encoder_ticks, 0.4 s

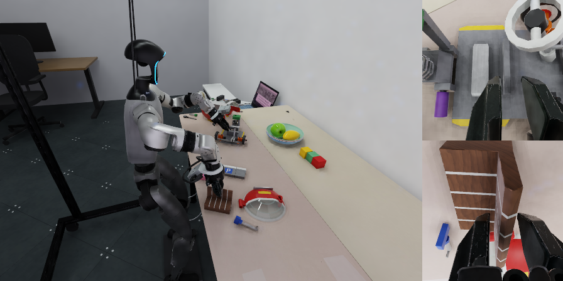R joints -40 -99 48 5 -44 -52 37, 221 -336 49, 19 -18 -96, 44 89 -8, 22. L joints -51 39 -22 -1 -55 70 9, 378 87 56, 63 -32 -71, -49 -87 -3, 18. Camera 69 -845 587, 20 83 -53, 97 -23 0
1596,925,2590,2109,1547,1451,2471,22,1468,2490,1803,2032,1418,2841,2150,18

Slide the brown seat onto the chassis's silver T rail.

1599,940,2594,2118,1530,1460,2467,0,1468,2490,1803,2032,1418,2841,2150,18
